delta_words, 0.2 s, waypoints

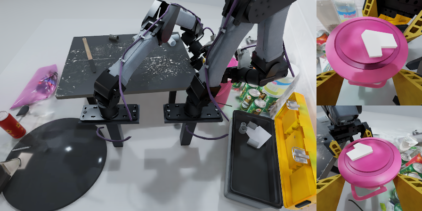R 322 508 625, -24 52 82, 96 3 26, 93. L 260 539 712, 66 53 -53, -58 -10 -81, 93. Camera 749, 2 76 64, 100 -2 0

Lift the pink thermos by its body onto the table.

R left 12 up 24 away 6 tipaway 6 ccw 1 tipleft 2 L right 8 up 36 near 8 tipnear 1 cw 2 tipright 7
